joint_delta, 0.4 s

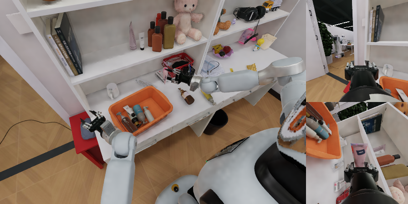R joints 8 30 -81 89 8 2 29, 673 -238 240, 89 44 -10, 21 -21 95, 49. L joints 59 -51 -5 -113 -49 17 -58, 614 323 265, 93 33 -18, 34 -94 0, 56. Camera 86 246 895, 51 -33 -79, -55 -84 0

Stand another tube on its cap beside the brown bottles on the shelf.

R408540664631792384629459 L500500500500500500500501
